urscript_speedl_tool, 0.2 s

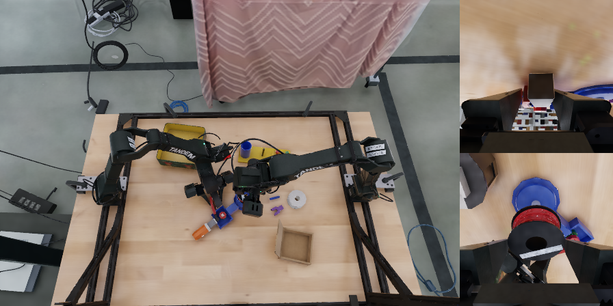R 59 911 286, -33 94 5, -13 0 -99, 65. L -56 1005 284, 26 69 -68, 93 0 36, 40. Camera 1019, 0 90 43, 100 0 0

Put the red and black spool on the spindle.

speedl(in_tool([0.004, -0.004, 0.051, -0.04, 0.01, 0.01]), a=5) # right
rq_move(175) # right
speedl(in_tool([0.000, 0.000, 0.000, 0.00, 0.00, 0.00]), a=5) # left
rq_move(255) # left
